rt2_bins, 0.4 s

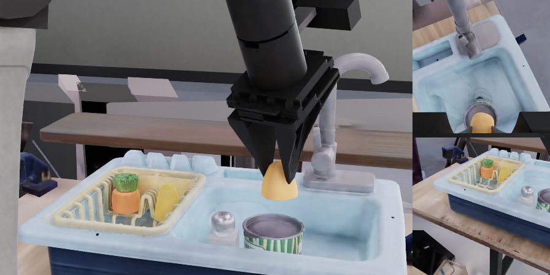R 349 -149 148, 43 -18 -88, -39 -92 0, 23. Camera -256 -242 356, 93 26 -28, 27 -96 0

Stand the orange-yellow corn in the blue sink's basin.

0 146 106 100 129 129 90 255
